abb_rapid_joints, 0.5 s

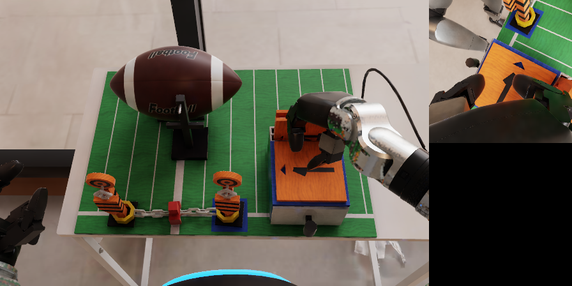R joints -67 -60 67 3 9 32 27, 338 -126 154, -34 24 -91, 89 40 -23, 33, tips -13 63 129, -14 105 126, -48 44 59. L joints 18 95 -34 -24 -102 -52 22, 269 273 243, 69 -64 32, 70 70 -10, 52, tips 13 55 125, 13 118 133, 47 44 55. Camera 3 -6 757, 52 3 -85, -3 -100 -5
T_ROB_R: MoveAbsJ [-67.4,-59.5,66.9,2.7,8.7,32.0,27.5], vmax, fine, tool0;
T_ROB_R: g_MoveTo 33.4;
T_ROB_R: Set_thumb [-13.3,62.8,129.1];
T_ROB_R: Set_index [-14.0,104.6,126.1];
T_ROB_R: Set_middle [-48.2,43.9,59.0];
T_ROB_L: MoveAbsJ [18.3,95.2,-34.2,-24.4,-102.5,-52.4,21.9], vmax, fine, tool0;
T_ROB_L: g_MoveTo 52.3;
T_ROB_L: Set_thumb [12.5,55.5,125.4];
T_ROB_L: Set_index [13.2,117.6,133.1];
T_ROB_L: Set_middle [47.4,44.3,54.9];

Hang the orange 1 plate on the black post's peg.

T_ROB_R: MoveAbsJ [-69.6,-54.8,73.2,1.3,2.8,33.6,30.2], vmax, fine, tool0;
T_ROB_R: g_MoveTo 40.5;
T_ROB_R: Set_thumb [-13.4,62.5,129.1];
T_ROB_R: Set_index [-14.0,104.8,126.2];
T_ROB_R: Set_middle [-48.2,43.9,58.9];
T_ROB_L: g_MoveTo 58.3;
T_ROB_L: Set_thumb [12.5,55.7,125.4];
T_ROB_L: Set_index [13.0,116.9,133.1];
